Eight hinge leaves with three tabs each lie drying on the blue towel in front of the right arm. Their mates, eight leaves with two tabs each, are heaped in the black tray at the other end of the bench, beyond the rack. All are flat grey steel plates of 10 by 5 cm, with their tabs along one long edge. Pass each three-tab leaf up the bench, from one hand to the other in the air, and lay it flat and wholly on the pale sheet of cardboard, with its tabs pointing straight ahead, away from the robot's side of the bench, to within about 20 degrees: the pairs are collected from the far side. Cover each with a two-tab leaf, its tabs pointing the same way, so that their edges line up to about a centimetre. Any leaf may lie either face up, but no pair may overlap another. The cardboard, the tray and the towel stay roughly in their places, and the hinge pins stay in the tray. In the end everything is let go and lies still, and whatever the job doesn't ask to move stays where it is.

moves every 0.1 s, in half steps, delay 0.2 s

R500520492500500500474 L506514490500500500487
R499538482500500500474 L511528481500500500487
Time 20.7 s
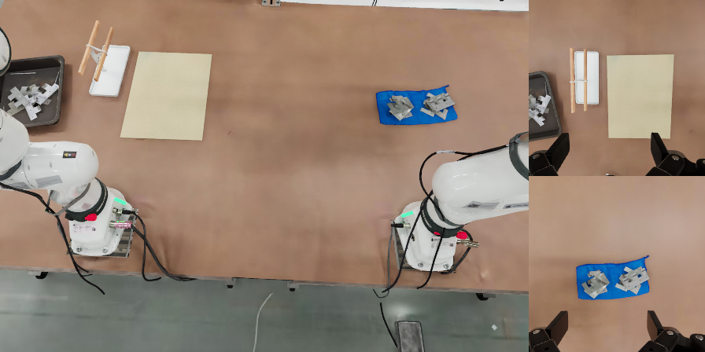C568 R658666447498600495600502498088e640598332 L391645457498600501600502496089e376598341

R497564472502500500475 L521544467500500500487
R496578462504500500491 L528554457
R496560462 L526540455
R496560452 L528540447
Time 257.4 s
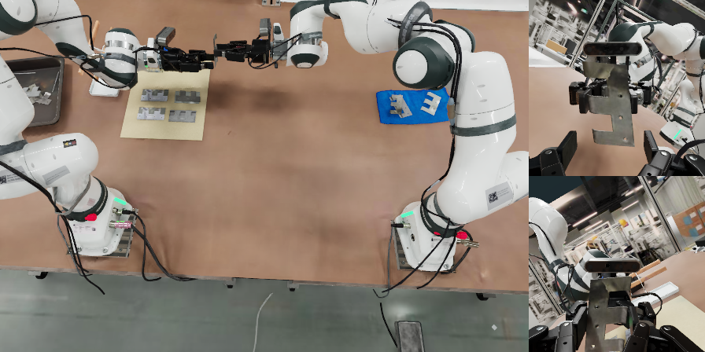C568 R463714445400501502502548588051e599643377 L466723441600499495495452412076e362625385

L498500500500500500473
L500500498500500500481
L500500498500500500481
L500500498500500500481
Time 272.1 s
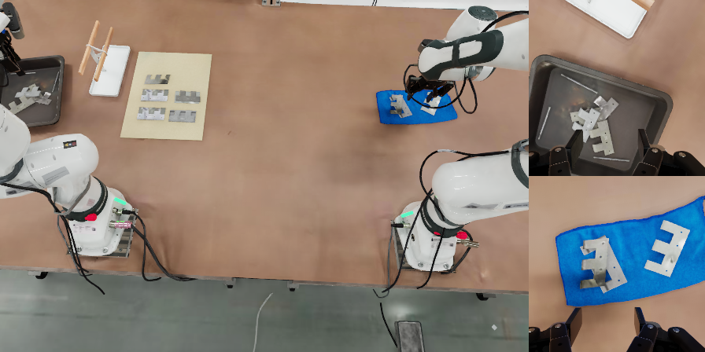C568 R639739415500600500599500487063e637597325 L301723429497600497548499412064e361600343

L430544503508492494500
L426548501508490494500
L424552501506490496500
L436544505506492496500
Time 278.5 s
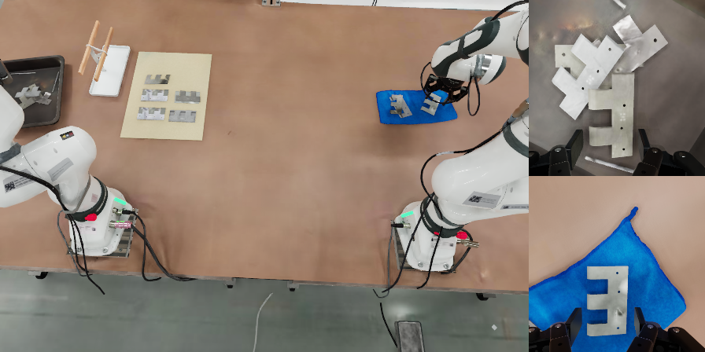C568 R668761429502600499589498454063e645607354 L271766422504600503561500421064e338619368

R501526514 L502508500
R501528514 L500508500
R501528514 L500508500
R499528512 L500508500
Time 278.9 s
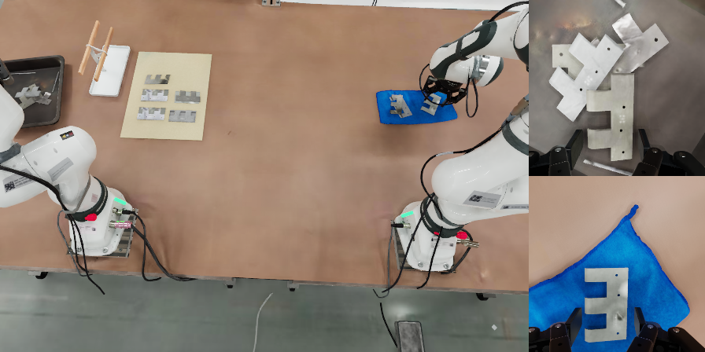C568 R668763430502600499589498454063e645608356 L272767422504600503561500421064e338620368

R499526512 L500508502
R499522512 L500506502
R499518512 L500504502
R499514512
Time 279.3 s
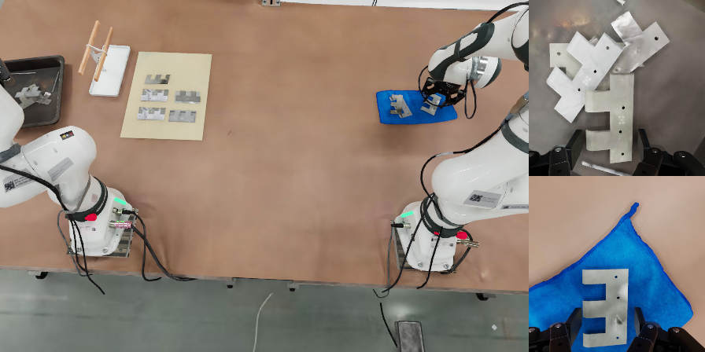C568 R668765429502600499589498454063e645610357 L272768422504600503561500421064e337620368

R499512512
R501510512
R502508508
R502506504
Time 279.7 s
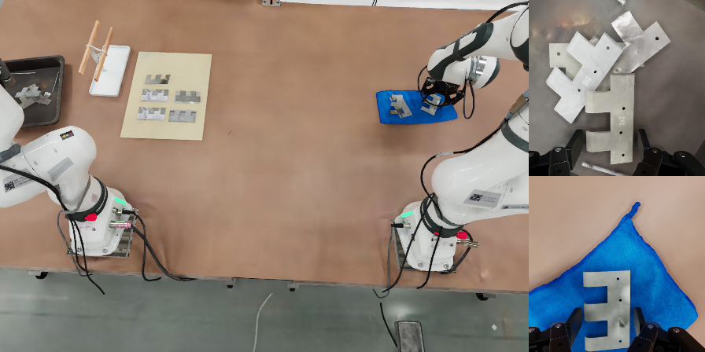C568 R667766431501600500588499452063e646610358 L272768422504600503561500421064e337620369

hold
hold
hold
R498500498500496502469 L500502500502500498468
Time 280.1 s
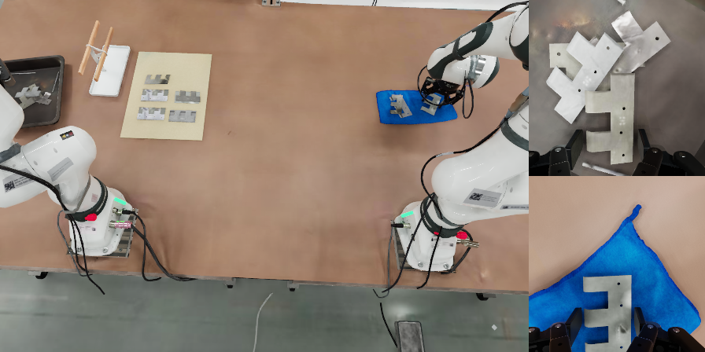C568 R668767431500600500588499452063e646611359 L272768422504600503561500421064e337620369

R500500498500496500469 L500502500502500498468
R500500498500498500470 L500502500500500500469
R504504490498498500481 L506502496500500500481
R504504490498498500481 L506502498500500500481
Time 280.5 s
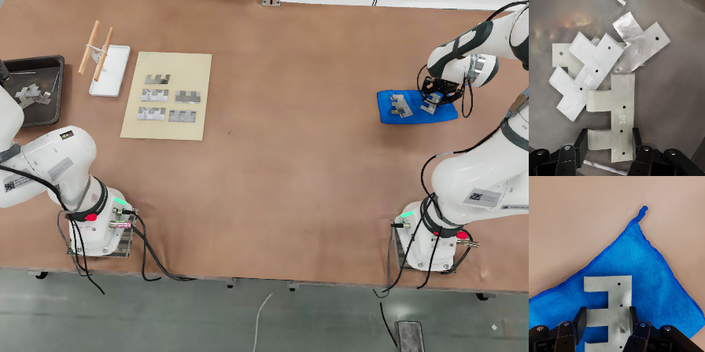C568 R667766432500600500588500453051e646611359 L271767422504600504561501421051e337620368

R504504490498498500481 L506502498500500500481
R504504490 L506502498
R504504490 L506502498
R502504490 L506502498
R502504490 L506502498
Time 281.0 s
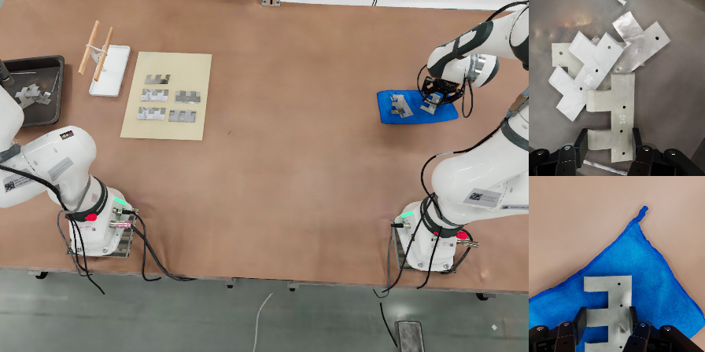C568 R668766432500600500588500453051e646611359 L271767422504600504561501421051e337620368

R500492490 L506490496
R500480490 L506478496
R500462490 L506460496
R498444490 L508442496
R494422492 L512420495
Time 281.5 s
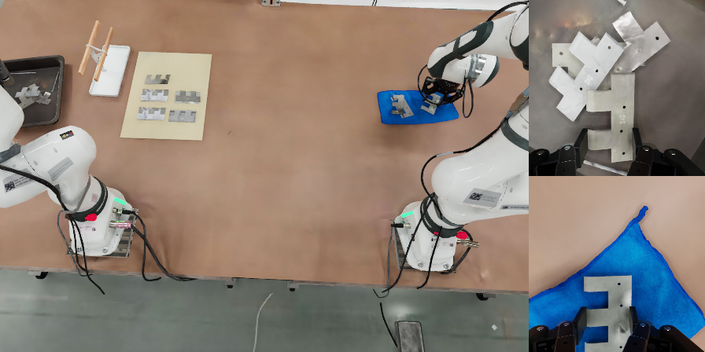C568 R668766432500600500589500454051e646610359 L271767422504600504561501421051e337620368

R492404494 L518402493
R486396495 L527396487
R480396493 L535396478
R483422489 L531422473492500498490
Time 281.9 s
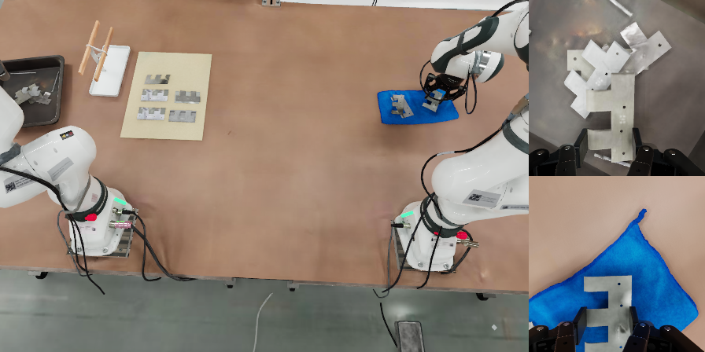C568 R667759433498600499589501454051e645608354 L271760425504600507561503421051e339617365

R487446487 L525446469492498500490
R493468482 L519466467490498500490
R495480482498502494490 L513476467490498500490
R497484482498502494490 L511478469490500500490
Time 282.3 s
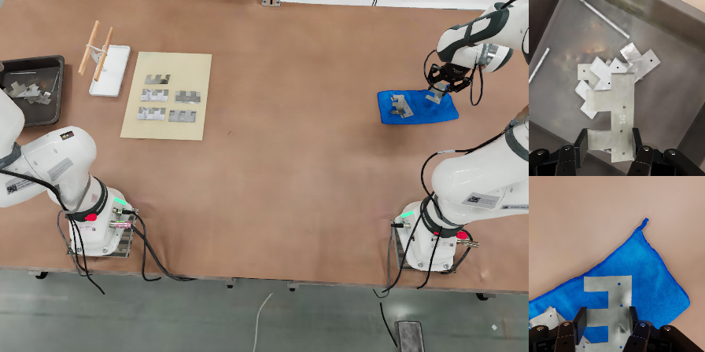C568 R665751433497600500589502455051e644605349 L273753425505600508561503421051e342613362

R497482486500504494490 L509476472490500500490
R497482486500504494490 L509476472492500502490
R497480488500504494490 L507476474492500502490
R497480488500504494490 L507476474492500502490
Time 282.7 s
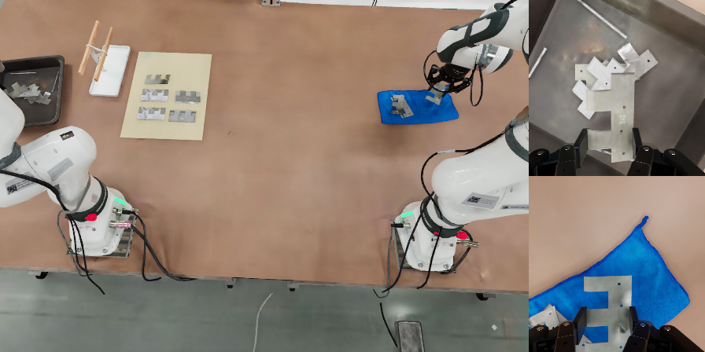C568 R665751433498600500589502455051e644604348 L274753425505600507561503421051e343613362

R497480488500504494490 L507474474492500502490
R497480488500504494490 L507474474492500502490
R497480488500504494490 L507474474492500502490
R498480490 L507474474492500502490
R496482490 L507474474492500502490
R498486492 L509476478492500500490
R502492494 L507480484
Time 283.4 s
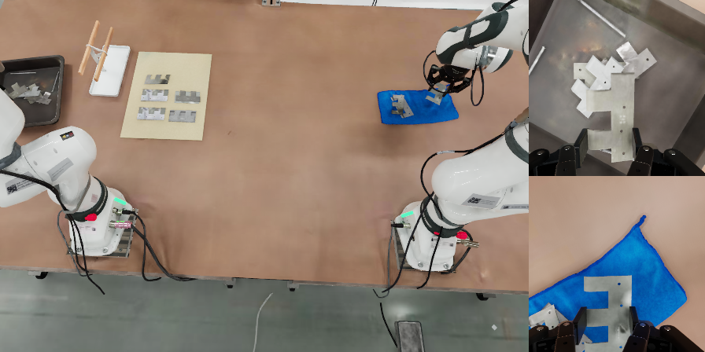C568 R665750432500600500589500454051e643604347 L274752424504600506561502421051e343612361

R502496496 L506488490
R502498498 L502496494
L502502496
hold
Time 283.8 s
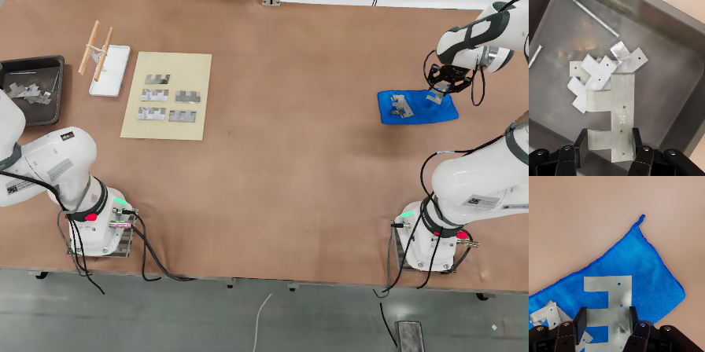C568 R665749431500600500589500454051e643603346 L275749422505600504561501421051e345610359

hold
hold
hold
hold
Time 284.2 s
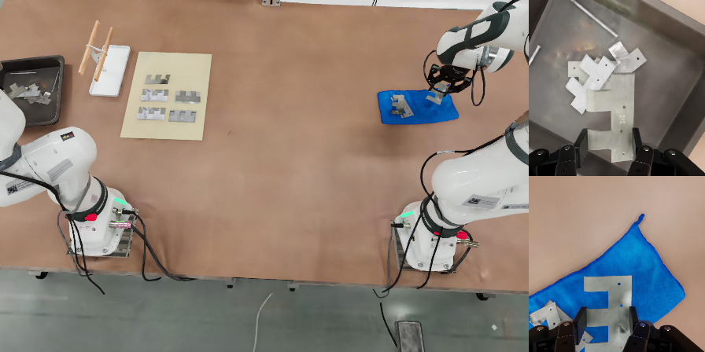C568 R665749431500600500588500453051e643603346 L275750422505600504561500421051e345610359

hold
R482492501500504502490 L520482505500504502490
R464488502500506504490 L541464512500506502490
R444480500500510506490 L563448519500510502490
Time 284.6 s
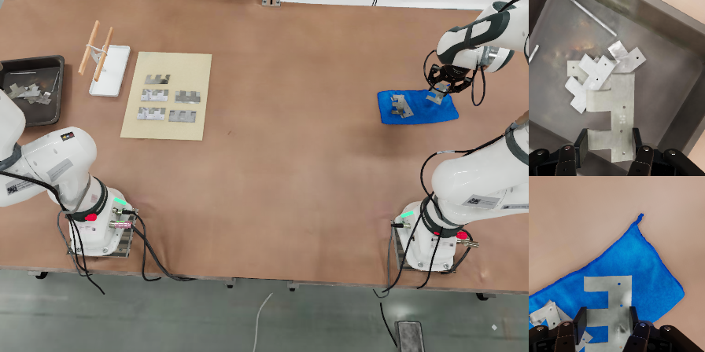C568 R664748431500600499588500452051e642603345 L276749422504600503560500420051e346609358

R430476501500512508490 L577436521500512500490
R432478499500512508490 L571440515502510500490
R424476497502514510490 L571440513502510500490
R416476498503516512490 L571442511502510500490
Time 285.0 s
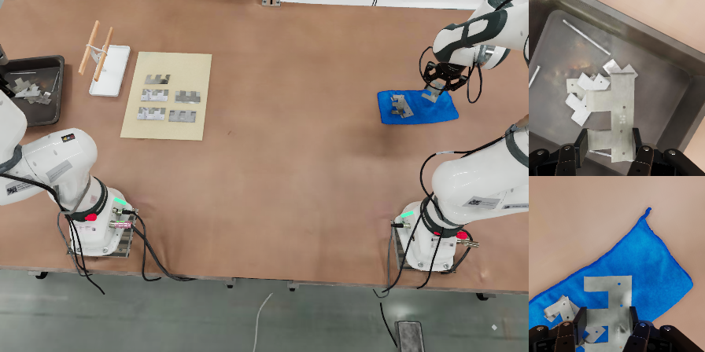C568 R657745432499600499586500449051e641602343 L284742426504600502556500417051e350606355

R420478498503516512490 L565448511500510500490
R414476498501518512490 L569446515500510500490
R412474498501518512490 L573446519502512502490
R418476500501516512490 L567452519502510502490
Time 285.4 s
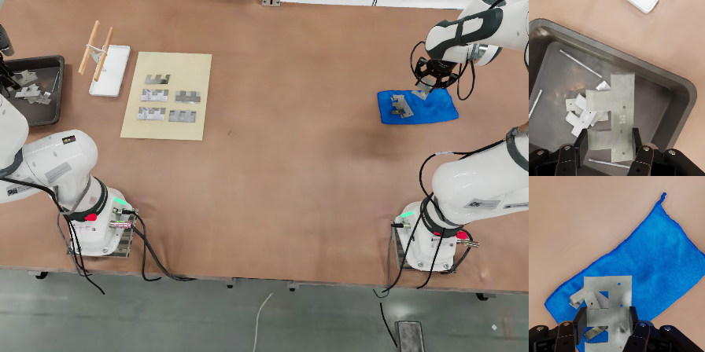C568 R647742432496600499582503443051e639600340 L294734427504600502552499415051e356603349

R414474500501516512490 L573452519502512502490
R412474498501518512490 L577452521500512500490
R418476500501518512490 L571456519500510500490
R414476500501518514490 L575458521502510502490
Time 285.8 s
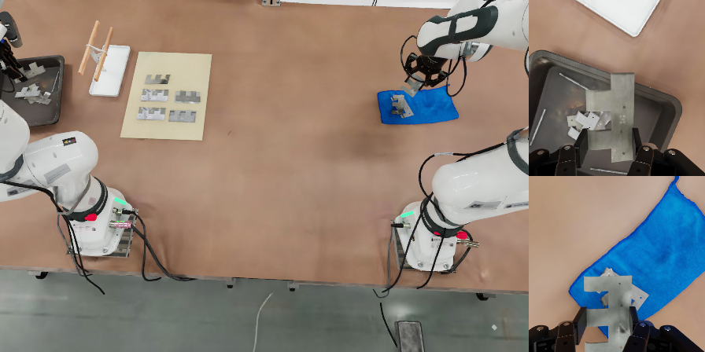C568 R634737432493600500577505436051e637599337 L306727431503600501547499412051e361600344

R410474500499518514490 L579460522502512502490
R418476500499516512490 L573466521502512502490
R414474502499516512490 L579466522500512502490
R410472504499518514490 L581468524500512502490
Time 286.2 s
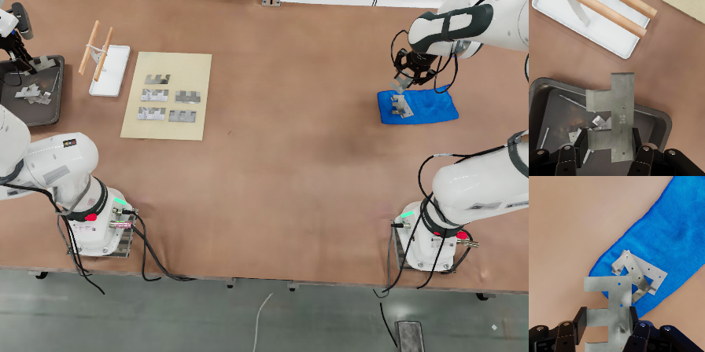C568 R624734431490599500572507431051e635599334 L316722434503600501542499409051e364599340

R416474506499518514490 L575472523500510500490
R412472508499518514490 L579476524502512500490
R408470510499518514490 L581478524502512500490
R414470512499516512490 L575480523502510502490
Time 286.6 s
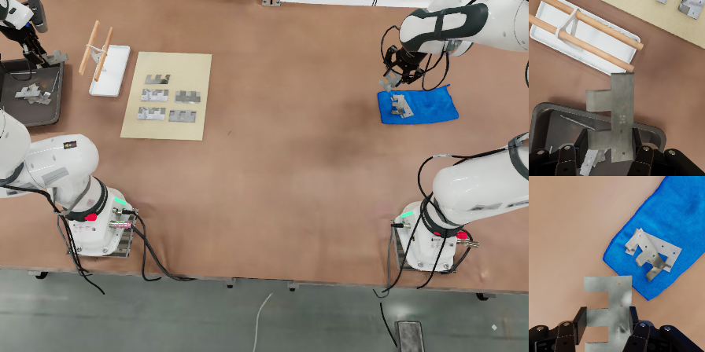C568 R611730430486599500565509424051e634598332 L329718437503600500536499407051e367598337

R410470512497516514490 L581484524500510502490
R406468512497518514490 L585486526500512502490
R412472512497516514490 L579488524500512500490
R408470512497516514490 L581492528502512500490
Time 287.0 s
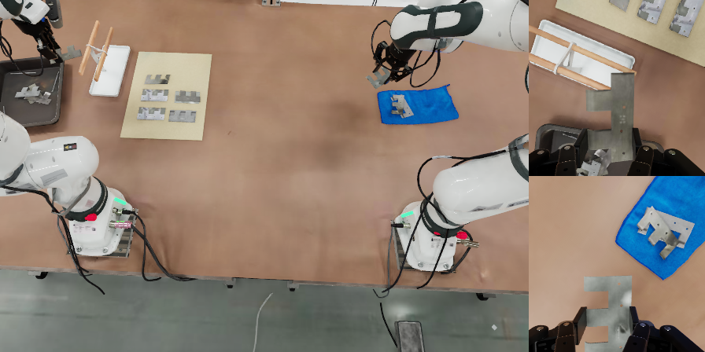C568 R602727430483599500559510420051e633598331 L340717440502600499532499405051e369597336

R406470510497518514490 L583494530502512500490
R412472510497516514490 L577494529502510500490
R408470510497516514490 L582500532500512500490
R404470510495516514490 L584504534500512500490
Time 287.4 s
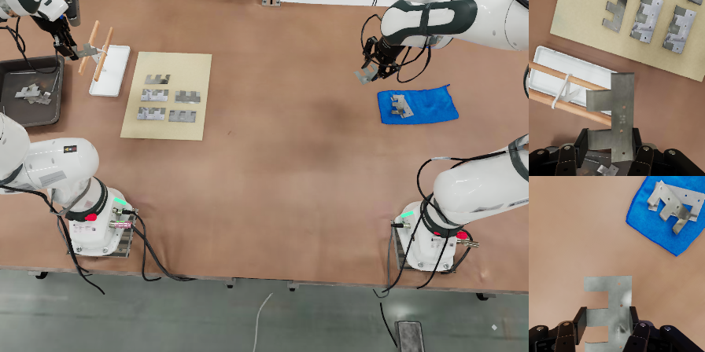C568 R590723430480598501552511416051e631598330 L352717443502600499526499404051e371597336

R410472510495516514490 L576506537500510500490
R406472510495516514490 L578516541500512500490
R402472512495518516490 L580526544500512500490
R408476512495516514490 L574532549500512500490
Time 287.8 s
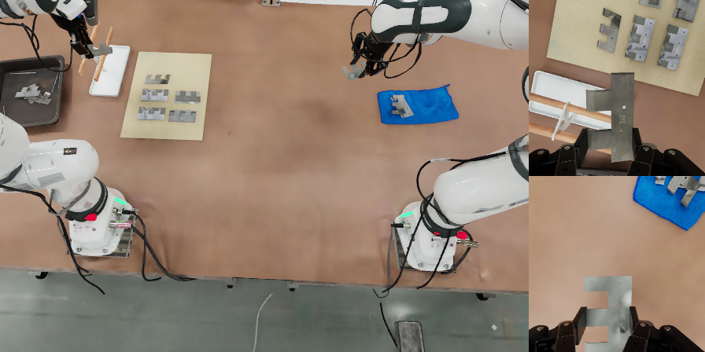C568 R578718430476597501545512411051e630598329 L366717444501600499520498402051e373598337

R405476514493516516490 L575544555500512500490
R401476514493516516490 L577554559500512500490
R407480516493516514490 L569554559500510498490
R403482516493516514490 L567566557502512498490
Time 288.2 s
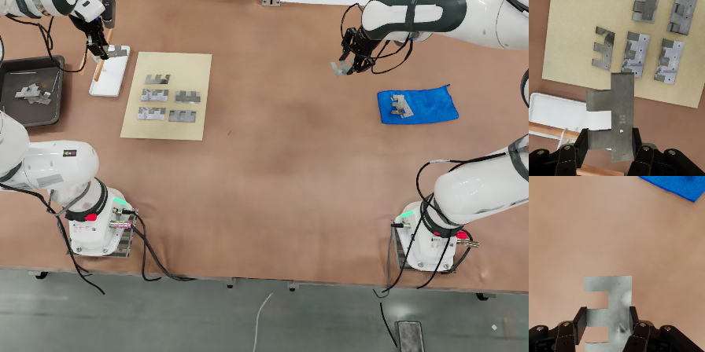C568 R568714430473596502538512408051e629598329 L375721446500600498515498401051e374598341

R397484519491516516490 L563576555502512498490
R401488518491514516490 L554574552502510498490
R397486521491516516490 L552582550500510498490
R395486521489516517490 L552586550500512498490
